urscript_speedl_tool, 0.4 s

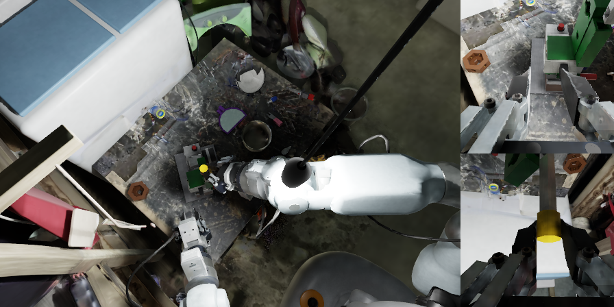R -66 738 209, -60 74 31, -50 -5 -86, 21. L -118 834 114, -23 62 75, 95 0 30, 27. Camera 1099, 0 94 33, 100 0 0

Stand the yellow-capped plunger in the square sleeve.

speedl(in_tool([-0.010, -0.010, 0.006, 0.00, -0.06, -0.18]), a=5) # right
rq_move(255) # right
speedl(in_tool([0.000, 0.000, 0.000, 0.00, 0.00, 0.00]), a=5) # left
rq_move(180) # left
